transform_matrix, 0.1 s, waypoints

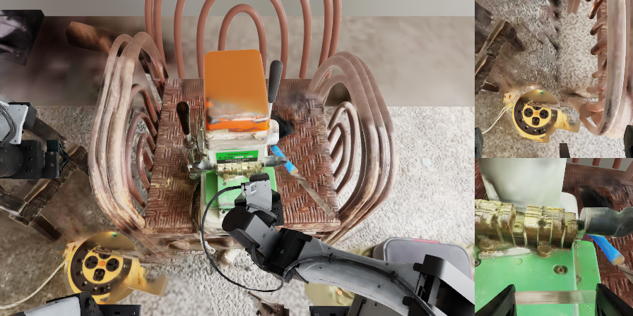R 278 -74 539, 88 5 -47, 11 -99 10, 55. L 276 359 708, 49 1 -87, 2 -100 -1, 98. Camera -26 -34 1268, 48 1 -88, 1 -100 0
right matrix: 0.459 0.113 0.881 0.278 0.142 -0.988 0.053 -0.074 0.877 0.101 -0.469 0.539; gripper: 0.055
left matrix: 0.873 0.016 0.487 0.276 0.011 -1.000 0.013 0.359 0.487 -0.006 -0.873 0.708; gripper: 0.098

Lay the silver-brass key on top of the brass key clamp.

right matrix: 0.345 0.065 0.936 0.293 0.026 -0.998 0.060 -0.044 0.938 0.003 -0.346 0.574; gripper: 0.048
